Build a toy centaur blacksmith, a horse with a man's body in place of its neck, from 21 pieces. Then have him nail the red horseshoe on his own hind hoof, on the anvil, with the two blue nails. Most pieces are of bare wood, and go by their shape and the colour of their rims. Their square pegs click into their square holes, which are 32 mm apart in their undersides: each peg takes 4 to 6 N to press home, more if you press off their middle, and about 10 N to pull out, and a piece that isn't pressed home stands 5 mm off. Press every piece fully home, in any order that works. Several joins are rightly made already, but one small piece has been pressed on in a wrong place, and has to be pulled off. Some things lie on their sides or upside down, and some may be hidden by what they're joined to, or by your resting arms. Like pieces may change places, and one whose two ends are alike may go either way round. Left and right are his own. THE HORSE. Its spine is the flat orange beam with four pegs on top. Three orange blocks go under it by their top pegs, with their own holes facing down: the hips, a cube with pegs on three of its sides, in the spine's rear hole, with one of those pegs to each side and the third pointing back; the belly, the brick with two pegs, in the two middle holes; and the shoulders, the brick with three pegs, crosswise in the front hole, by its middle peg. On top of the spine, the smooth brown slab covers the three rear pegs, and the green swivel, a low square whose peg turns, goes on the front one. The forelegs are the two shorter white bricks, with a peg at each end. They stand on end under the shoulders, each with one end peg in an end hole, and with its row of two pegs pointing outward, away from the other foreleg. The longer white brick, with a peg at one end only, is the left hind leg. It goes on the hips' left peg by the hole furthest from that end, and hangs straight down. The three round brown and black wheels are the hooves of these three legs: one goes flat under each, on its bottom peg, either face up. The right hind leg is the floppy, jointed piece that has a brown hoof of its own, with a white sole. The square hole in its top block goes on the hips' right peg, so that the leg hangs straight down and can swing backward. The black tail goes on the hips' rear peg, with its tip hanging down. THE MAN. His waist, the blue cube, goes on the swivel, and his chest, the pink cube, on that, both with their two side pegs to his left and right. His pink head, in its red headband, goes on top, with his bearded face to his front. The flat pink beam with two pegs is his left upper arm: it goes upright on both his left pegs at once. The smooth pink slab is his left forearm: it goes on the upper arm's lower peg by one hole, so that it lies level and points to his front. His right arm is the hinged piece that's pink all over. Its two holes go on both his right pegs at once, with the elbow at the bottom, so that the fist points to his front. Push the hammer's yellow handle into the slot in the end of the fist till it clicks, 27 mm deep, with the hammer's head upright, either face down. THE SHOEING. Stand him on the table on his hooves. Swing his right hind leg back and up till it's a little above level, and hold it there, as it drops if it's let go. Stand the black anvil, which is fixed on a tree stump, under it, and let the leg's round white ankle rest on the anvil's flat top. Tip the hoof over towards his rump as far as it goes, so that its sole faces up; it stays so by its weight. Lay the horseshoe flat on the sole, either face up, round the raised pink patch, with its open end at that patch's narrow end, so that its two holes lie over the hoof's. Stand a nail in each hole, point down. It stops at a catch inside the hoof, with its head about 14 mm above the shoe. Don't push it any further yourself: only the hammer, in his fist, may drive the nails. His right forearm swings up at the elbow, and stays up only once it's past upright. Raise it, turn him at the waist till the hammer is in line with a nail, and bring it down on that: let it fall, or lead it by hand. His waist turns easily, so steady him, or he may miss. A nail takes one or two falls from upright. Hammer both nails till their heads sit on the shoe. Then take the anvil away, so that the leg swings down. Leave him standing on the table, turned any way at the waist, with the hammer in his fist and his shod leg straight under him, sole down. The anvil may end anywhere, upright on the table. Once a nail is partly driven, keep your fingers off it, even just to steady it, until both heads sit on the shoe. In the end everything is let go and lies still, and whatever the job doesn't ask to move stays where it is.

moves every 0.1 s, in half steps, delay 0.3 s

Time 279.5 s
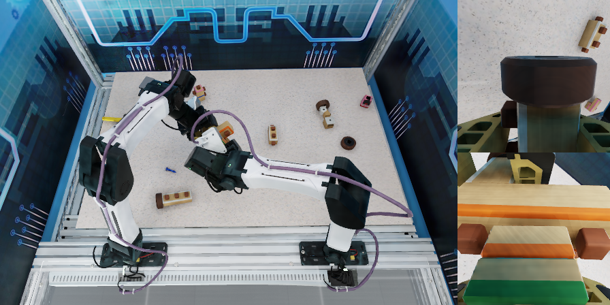C561 R495690365504556583583453529031 L482696378547588505585454526042

R479468509510500515490 L497524495495500508490
R479468509510500515490 L497524495495500508490
R479468509510500515490 L497524495495500508490
R479468509508500516490 L495522496495500508490
R479468509509500518490 L495522496496500505490
R479468509509500518490 L496520498496498505490
R479466509509502518490 L496522498496498505490
R478466510511502517490 L496518498496498505490
R479466511511502517490 L496518500496498505490
R479464511511502517490 L496518500496498505490
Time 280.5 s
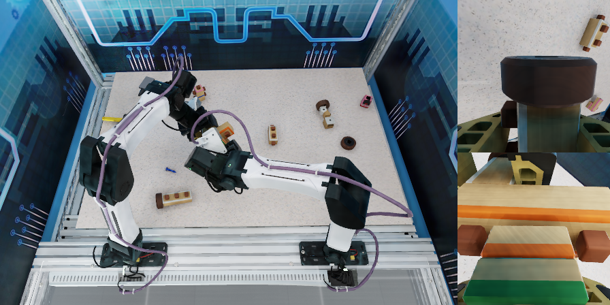C561 R495690364503557582583452529031 L482696378546589505585454526042

R479464511512502519490 L496518500496498505490
R479464511512502519490 L496518500496498505490
R479464511512502519490 L496518500496498505490
R479464511512502519490 L496518500496498505490
R479464511512502519490 L496516500
R479464511511502517490 L496516500
R479464511511502517490 L496516500
R479466511511502517490 L496516500
R479466511511502517490 L496516500
R483474511509502513490 L500510488494500502490
R489482512506502510490 L505502478492502498490
R491490513505504508490 L507498470490504495490
R494496513504504507490 L511492465488506493490
R496498512503504505490 L513488461487506491490
R494498513504504507490 L512486464490506492490
R496500512503504505490 L511484462490506492490
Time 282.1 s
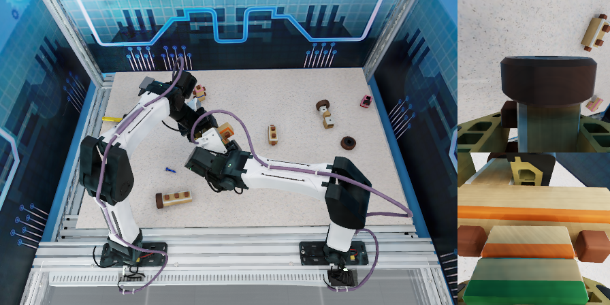C561 R495690364503557582583452530031 L482697377546589504585455527042

R497504514502504503490 L514480458489508490490
R499508513 L516476454489508490490
R501512513501504502490 L516472451488510489490
R501512513 L517472449487510487490
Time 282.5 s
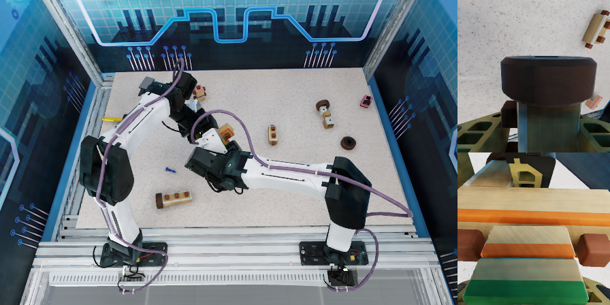C561 R495691364504558582582452530031 L482697377547588502584454528042

R501512513 L517472449488510489490
R501512513 L518472450488510489490
R501512513 L516472451490510488490
R501512513 L516472451490510488490
R501512513 L518472450490510488490
R501512513 L516470451490510488490
R501512513 L517470453490510488490
R501510513 L517470453490510488490
R501510513 L517470453490510488490
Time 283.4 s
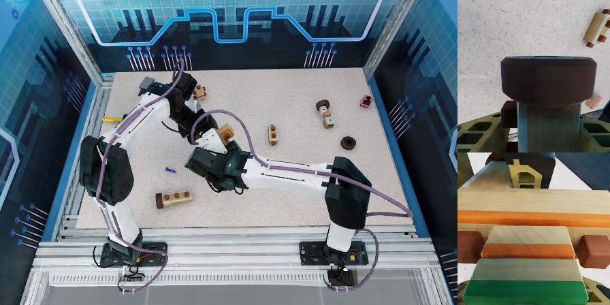C561 R495691364503558581582452531031 L482698376547588501584455529042

R501510513 L517470453490510488490
R501510513 L517470453490510488490
R501510513 L517470456490510488490
R501510513 L517472456491510489490
R501510513 L518472458491510489490
R501510513 L516472459491510489490
R501510513 L516472459491510489490
R501510513 L518472458491510489490
R501510513 L516472459491510489490
R499506510 L511478469495506492490
R498500508504502502490 L506486480497504495490
R498500508 L508486479497504495490
R495496508 L504492488498502497490
R494492506503502505490 L500496496500500500490
R493490504503502505490 L498500501
R493490504503502505490
R493488504505500504490 L497502507504498502490
R492484503506500506490 L495506510
R491482501504500507490 L493510514505496504490
R491480501504500507490 L491512520506496506490
R490478499505500508490 L491514520506496506490
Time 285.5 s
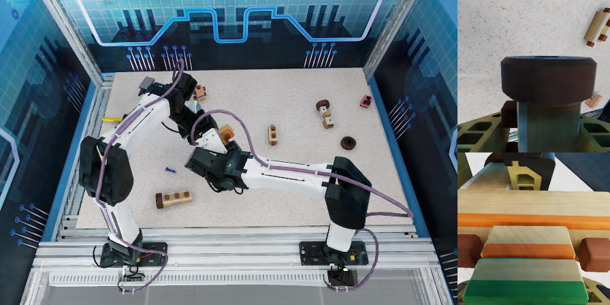C561 R495691364503558581582452531031 L482698375547588501584455530042

R488478500507500507490 L492512517506498506490
R489478502507500507490 L492512517503498505490
R492478503507500507490 L491512515503498505490
R492478503507500507490 L494512516505498504490
